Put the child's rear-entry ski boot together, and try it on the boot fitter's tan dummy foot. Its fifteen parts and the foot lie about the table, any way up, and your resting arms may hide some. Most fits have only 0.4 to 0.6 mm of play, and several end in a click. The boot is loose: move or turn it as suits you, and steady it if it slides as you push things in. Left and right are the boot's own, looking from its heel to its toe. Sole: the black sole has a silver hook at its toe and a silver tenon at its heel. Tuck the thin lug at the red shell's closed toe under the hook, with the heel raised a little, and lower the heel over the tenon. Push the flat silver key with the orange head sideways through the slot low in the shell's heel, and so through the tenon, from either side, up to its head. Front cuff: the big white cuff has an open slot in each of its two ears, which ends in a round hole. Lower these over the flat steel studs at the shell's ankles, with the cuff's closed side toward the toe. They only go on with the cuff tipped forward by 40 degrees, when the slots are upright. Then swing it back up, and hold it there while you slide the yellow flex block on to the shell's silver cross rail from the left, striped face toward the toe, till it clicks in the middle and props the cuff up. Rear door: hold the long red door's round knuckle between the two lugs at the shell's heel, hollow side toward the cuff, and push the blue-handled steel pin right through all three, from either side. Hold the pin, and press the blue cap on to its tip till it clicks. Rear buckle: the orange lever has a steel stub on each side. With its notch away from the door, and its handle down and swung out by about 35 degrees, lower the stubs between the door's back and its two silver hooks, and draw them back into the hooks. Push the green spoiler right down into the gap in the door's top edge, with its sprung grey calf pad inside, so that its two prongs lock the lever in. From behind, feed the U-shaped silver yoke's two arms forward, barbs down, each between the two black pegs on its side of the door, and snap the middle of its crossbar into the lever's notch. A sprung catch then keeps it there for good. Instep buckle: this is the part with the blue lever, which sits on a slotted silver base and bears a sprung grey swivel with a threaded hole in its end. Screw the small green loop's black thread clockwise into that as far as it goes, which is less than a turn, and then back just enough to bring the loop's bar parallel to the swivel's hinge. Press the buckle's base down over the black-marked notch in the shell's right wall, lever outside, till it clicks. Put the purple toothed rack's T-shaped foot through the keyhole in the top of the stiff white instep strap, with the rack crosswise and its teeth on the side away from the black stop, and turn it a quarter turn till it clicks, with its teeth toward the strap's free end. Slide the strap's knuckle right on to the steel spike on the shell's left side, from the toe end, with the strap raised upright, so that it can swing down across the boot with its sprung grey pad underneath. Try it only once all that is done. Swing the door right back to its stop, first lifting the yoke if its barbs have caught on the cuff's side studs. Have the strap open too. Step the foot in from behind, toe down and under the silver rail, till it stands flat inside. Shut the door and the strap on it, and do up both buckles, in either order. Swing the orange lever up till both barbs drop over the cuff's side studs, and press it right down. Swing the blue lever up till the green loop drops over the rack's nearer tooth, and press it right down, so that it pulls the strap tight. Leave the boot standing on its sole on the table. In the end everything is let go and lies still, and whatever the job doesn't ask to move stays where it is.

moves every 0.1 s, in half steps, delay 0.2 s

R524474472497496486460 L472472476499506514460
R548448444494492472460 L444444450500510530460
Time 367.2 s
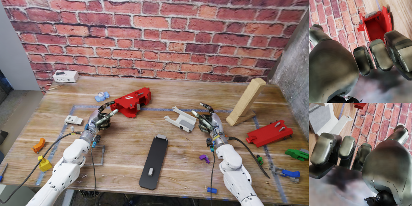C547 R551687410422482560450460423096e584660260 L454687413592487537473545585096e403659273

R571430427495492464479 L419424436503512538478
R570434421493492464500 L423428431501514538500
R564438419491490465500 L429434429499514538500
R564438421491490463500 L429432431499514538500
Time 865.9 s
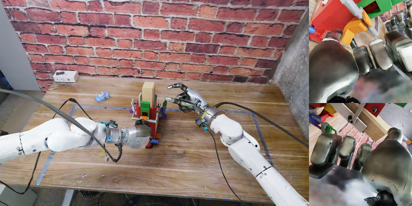C547 R516651401402500518483481403070e598646272 L489676372512557581599499486019e378607296

L506432524478500502500
L506434528476500502500
L506436532476500502500
L506450530490500501500
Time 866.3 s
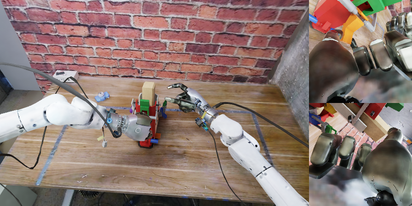C547 R516651401402500518483481403070e598646272 L489668371510574566599499486019e381601303

L504466526
L503482512
L503488508
L503488508
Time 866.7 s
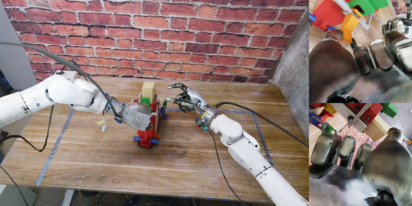C547 R516651401402500518483481403070e598646272 L489664374510578562599499486019e385597307

L503488508
L503488508
L503490508
L502492506
L500494504
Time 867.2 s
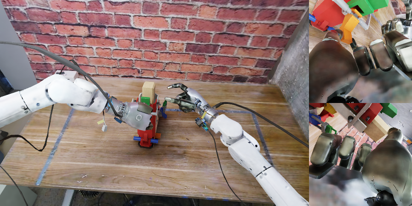C547 R516651401402500518483481403070e598646272 L489663374510577562599499486019e385597307

L500496504
L500496504
L500496504
L500496504
L500496504
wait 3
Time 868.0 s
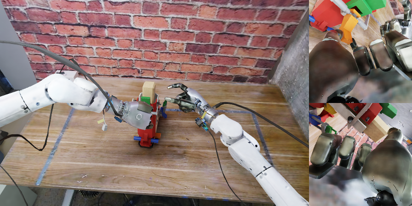C547 R516651401402500518483481403070e598646272 L489662375510577563599499486019e385597307

hold
L498514498512500499505
L496526494524500496500
L493542486528500496500
L493550482526500498500
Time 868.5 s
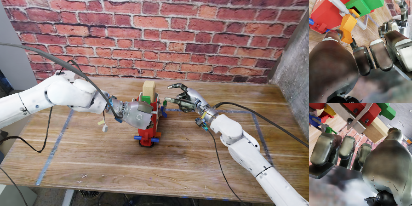C547 R516651401402500518483481403070e598646272 L490663376512568573599498486019e382600304

L495556484524498498500
L493560486524498498500
L493564488522500498500
L491568491520500499500
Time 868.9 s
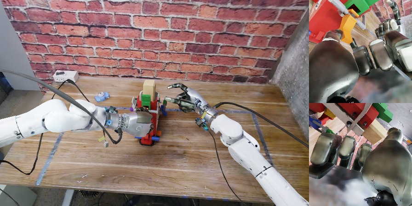C547 R516651401402500518483481403070e598646272 L490667378514548587599498485019e378605297

L492570495520498499500
L492572497520498501500
L489562491506498502500
L489558493504496502500
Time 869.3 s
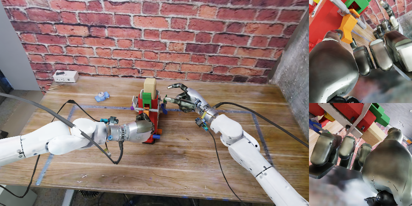C547 R516651401402500518483481403070e598646272 L491671381515529594599498485019e377611294

L490556499508498501500
L490558501508498501500
L490550495
L490546497502496504500
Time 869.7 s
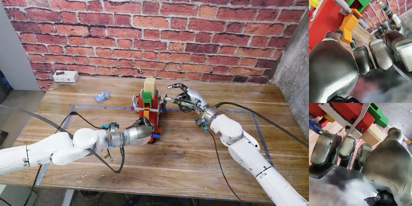C547 R516651401402500518483481403070e598646272 L491674383516520597599498485019e378616293

L490544499506498504500
L490544503506498502500
L490542503506498502500
L490540501
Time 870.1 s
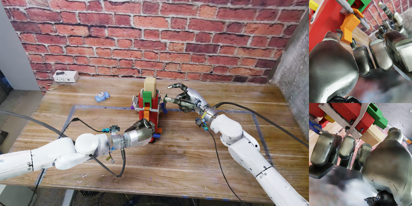C547 R516651401402500518483481403070e598646272 L492675385516513598599498484019e379618293

L490538497
L490534495496498504500
L489532493496498504500
L489532491494496504500
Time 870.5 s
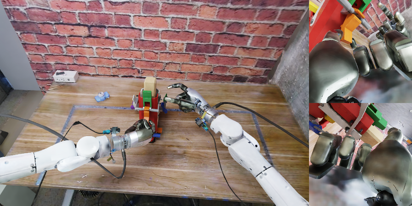C547 R516651401402500518483481403070e598646272 L492676386516509598599498484019e380620293

L491532491494496504500
L491532491494498504500
L491532491494498502500
L489532491494498502500
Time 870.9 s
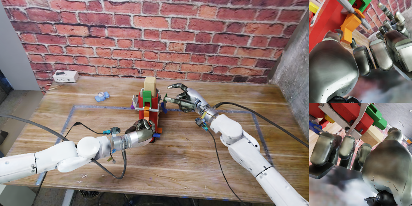C547 R516651401402500518483481403070e598646272 L492676386515508599599498485019e380620293

L489532491494498504500
L491530491494498504500
L491530491494498504500
L491530491494498504500
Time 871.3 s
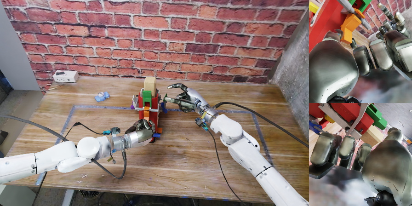C547 R516651401402500518483481403070e598646272 L492676386515508599599498485019e380621293

L491530491494498504500
L492532495502500502490
L494530496510500499490
L496530500514498497490
L498528502516498497490
L498526504516500499490
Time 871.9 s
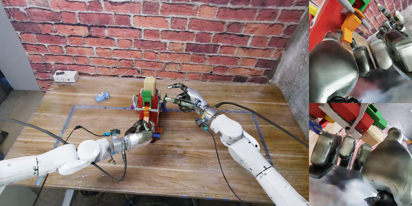C547 R516651401402500518483481403070e598646272 L492677387515500599599498485019e382623293

L498524506516498499490
L500522506516498499490
L501520508516498499490
L499518508518500499490
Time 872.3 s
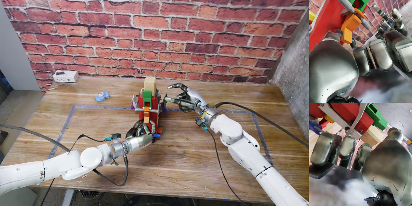C547 R516651401402500518483481403070e598646272 L492679388514486598599499485019e385629294

L499516508518500497490
L501514508518498497490
L501512508518498497490
L501510508518498497490
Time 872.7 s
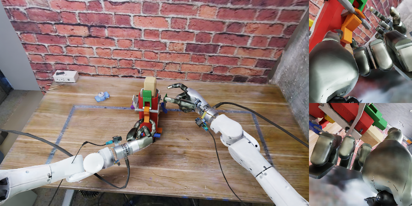C547 R516651401402500518483481403070e598646272 L492680390514470594599499485019e390635295

L499508510518498499490
L499508508510498499490
L498508504
L498508500
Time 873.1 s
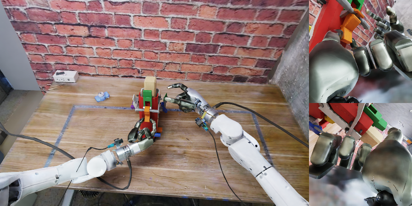C547 R516651401402500518483481403070e598646272 L493680392513460591599499486019e394639295

L498508500
L498508500
L498508500
L498508500
L498508500
L498508500
L498508500
L496508500
L496508500
L498508500
L498504500
L500500502
L500502498498500500529
L498504496500500500529
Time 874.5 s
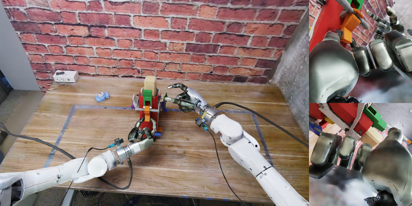C547 R516651401402500518483481403070e598646272 L493680392513460591599499486021e395639295

L498504496500500500519
L502502494e500492506
L504502494e501492508
L506500496
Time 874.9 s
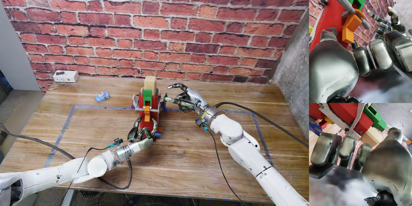C547 R516651401402500518483481403070e598646272 L492681392512460591599500487042e395639296

L504498498
L504498498
L504498496
L504498496
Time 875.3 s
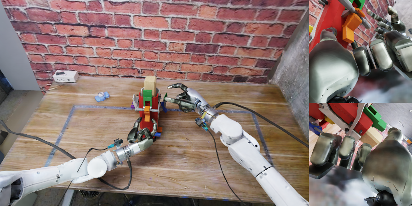C547 R516651401402500518483481403070e598646272 L492681392512460591599500487042e395638296

L504498496
L504498496
L504498496
L504500498
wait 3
L498496472488500501512
L496492446478500504512
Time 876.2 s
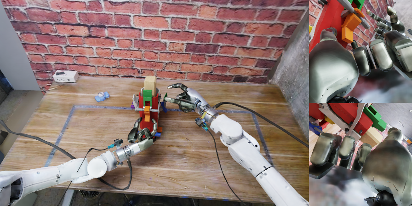C547 R516651401402500518483481403070e598646272 L492681391512462592599499487045e392636295

L496472452470502504507
L498454476468502502500
L501434492470500502500
L504434496470500504500
